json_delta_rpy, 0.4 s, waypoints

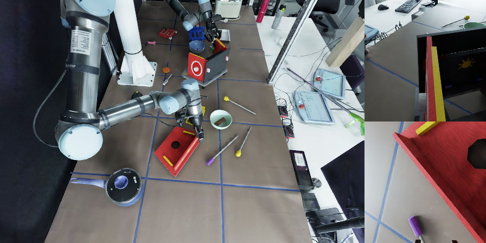R 468 -604 127, 23 -35 -91, -28 87 -41, 41. L 566 141 191, 37 -63 -68, -86 -51 0, 30. Camera 404 -1125 1024, -3 57 -82, 100 7 1

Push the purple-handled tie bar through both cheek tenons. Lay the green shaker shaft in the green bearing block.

{"right": {"position": {"x": 16.6, "y": -22.9, "z": -17.6}, "rotation": {"roll": 2.9, "pitch": 7.2, "yaw": 6.1}}, "left": {"position": {"x": -8.8, "y": 14.4, "z": 15.6}, "rotation": {"roll": -0.1, "pitch": 0.0, "yaw": 0.0}, "grip": 0.34}}
